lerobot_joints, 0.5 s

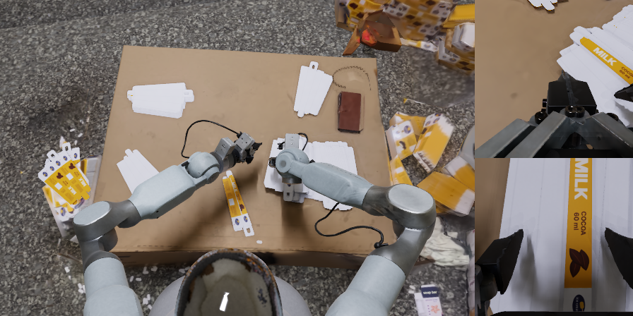R joints 14 54 -77 84 129 -18 52, 561 -183 56, 36 -6 -93, -4 -100 5, 71. L joints 11 -65 47 -73 -60 17 -1, 612 -87 101, 53 -63 -57, -72 -69 9, 0. Camera 70 0 1389, 35 0 -94, 3 -100 1
{"right_j1.pos": 14.0, "right_j2.pos": 53.6, "right_j3.pos": -76.8, "right_j4.pos": 83.9, "right_j5.pos": 129.2, "right_j6.pos": -18.1, "right_j7.pos": 51.6, "right_grip.pos": 77, "left_j1.pos": 11.1, "left_j2.pos": -64.9, "left_j3.pos": 46.9, "left_j4.pos": -72.8, "left_j5.pos": -60.5, "left_j6.pos": 16.8, "left_j7.pos": -0.8, "left_grip.pos": 0}

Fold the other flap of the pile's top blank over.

{"right_j1.pos": 13.6, "right_j2.pos": 49.4, "right_j3.pos": -75.5, "right_j4.pos": 82.0, "right_j5.pos": 129.1, "right_j6.pos": -19.4, "right_j7.pos": 42.0, "right_grip.pos": 21, "left_j1.pos": 10.5, "left_j2.pos": -66.9, "left_j3.pos": 48.9, "left_j4.pos": -66.8, "left_j5.pos": -56.8, "left_j6.pos": 11.4, "left_j7.pos": 5.6, "left_grip.pos": 0}
